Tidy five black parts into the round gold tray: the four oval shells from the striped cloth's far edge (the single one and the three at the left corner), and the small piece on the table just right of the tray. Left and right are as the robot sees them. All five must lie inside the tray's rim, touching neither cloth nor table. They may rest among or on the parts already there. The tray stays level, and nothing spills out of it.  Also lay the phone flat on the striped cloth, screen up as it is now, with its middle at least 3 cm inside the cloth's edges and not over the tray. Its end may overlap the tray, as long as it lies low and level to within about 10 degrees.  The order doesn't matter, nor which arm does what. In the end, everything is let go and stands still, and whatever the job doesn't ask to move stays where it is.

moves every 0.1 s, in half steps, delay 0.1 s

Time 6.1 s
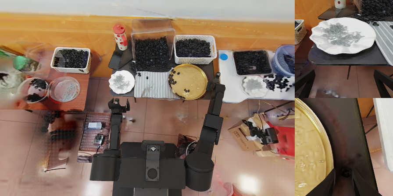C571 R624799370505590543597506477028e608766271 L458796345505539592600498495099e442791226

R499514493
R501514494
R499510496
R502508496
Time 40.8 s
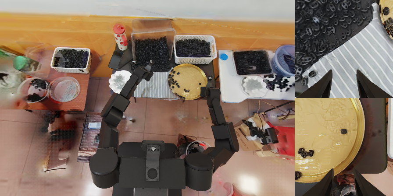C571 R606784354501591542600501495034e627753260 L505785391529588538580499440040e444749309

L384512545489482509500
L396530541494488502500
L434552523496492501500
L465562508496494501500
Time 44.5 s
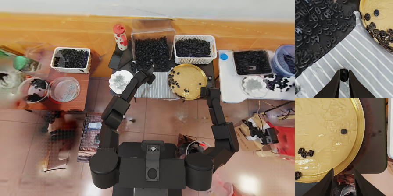C571 R606784354501591542600501495034e627753260 L524788384551575543568497426014e447756305

L616492449513522484490
L617490451515522483490
L614492453514520486490e556514490
L613498452511520486490
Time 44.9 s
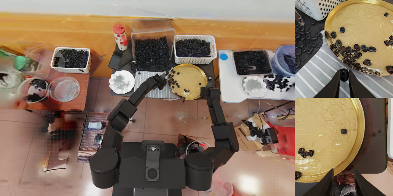C571 R606784354501591542600501495034e627753260 L546786374564564542556499417014e457759303

L607512454507516487490
L594530460506512492490
L561554471502506499490
L538570480
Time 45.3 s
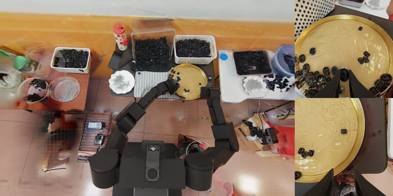C571 R606784354501591542600501495034e627753260 L566789366573556539547500412014e467761302

L511550494
L496528501e499494506
L495504504e495492507
L497498505
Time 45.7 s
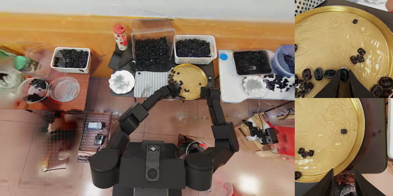C571 R606784354501591542600501495034e627753260 L569797363573558537546499411014e470761301

L492494512
L492494512
L492494512
L492496509
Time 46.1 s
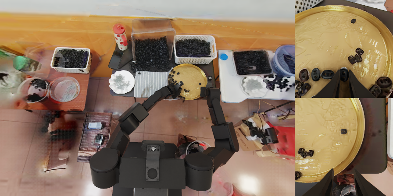C571 R606784354501591542600501495034e627753260 L569796364572558538546500411014e470761301

L497498505
hold
hold
hold
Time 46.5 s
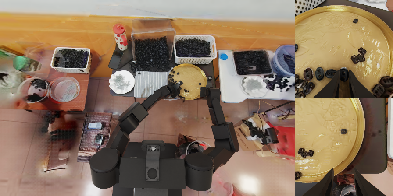C571 R606784354501591542600501495034e627753260 L568796365572558538547500412014e470760302

hold
L500500500499500498537
L500498500499500498537
L500500500500500500530
L500500500500500500510
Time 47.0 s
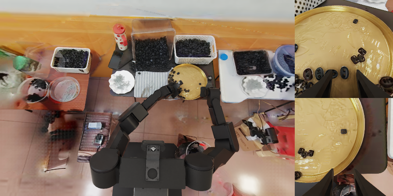C571 R606784354501591542600501495034e627753260 L568796365572558538547499412044e470760302

hold
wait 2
L487466506494490505500
L472432513489480512500
L450410528489478506500
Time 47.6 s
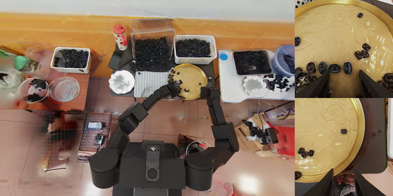C571 R606784354501591542600501495034e627753260 L563794366564566540555498416049e469760302

L429424537488478507500
L398456552487474513500
L389476554487474513500e445478521
L394486550486474511500e450476520
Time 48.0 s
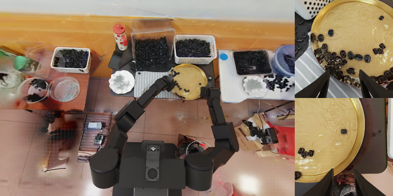C571 R606784354501591542600501495034e627753260 L546786374551575541569493428049e462758305

L394488553487474516500
L400492548484474515500
L398492549483474514500
L386498554483472514500
